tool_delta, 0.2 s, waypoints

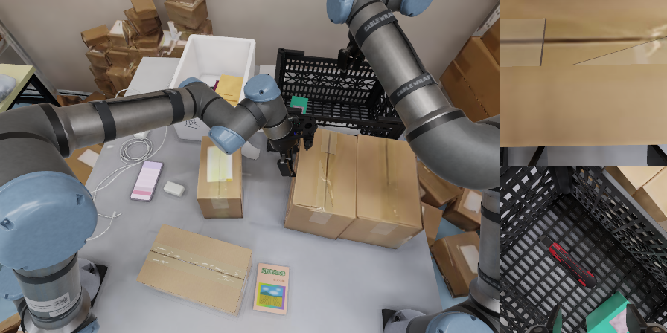R 319 602 714, 1 99 -12, -79 -6 -61, 61. L 137 726 446, 37 93 -8, -21 0 -98, 88. Camera 902, 0 86 52, 100 0 0

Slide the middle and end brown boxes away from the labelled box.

R500500500500500500501 L477525490491494513500
